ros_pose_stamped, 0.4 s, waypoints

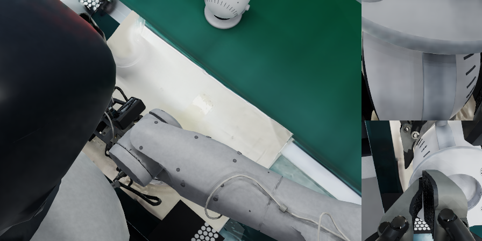R 211 16 158, 0 25 -97, 100 -1 0, 0. L 241 10 71, 1 -98 -19, -99 -3 12, 91. Camera 99 -205 1098, 23 21 -95, 66 -75 0
right_pose: {position: {x: 0.2109, y: 0.0158, z: 0.1585}, orientation: {x: -0.703, y: -0.699, z: -0.090, w: 0.092}}
right_gripper: {position: 0.0000}
left_pose: {position: {x: 0.2413, y: 0.0101, z: 0.0707}, orientation: {x: 0.579, y: -0.511, z: 0.423, w: 0.474}}
left_gripper: {position: 0.0907}

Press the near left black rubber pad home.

right_pose: {position: {x: 0.2111, y: 0.0155, z: 0.1537}, orientation: {x: -0.704, y: -0.699, z: -0.090, w: 0.092}}
left_pose: {position: {x: 0.2415, y: 0.0104, z: 0.0706}, orientation: {x: 0.579, y: -0.511, z: 0.423, w: 0.474}}
left_gripper: {position: 0.0797}
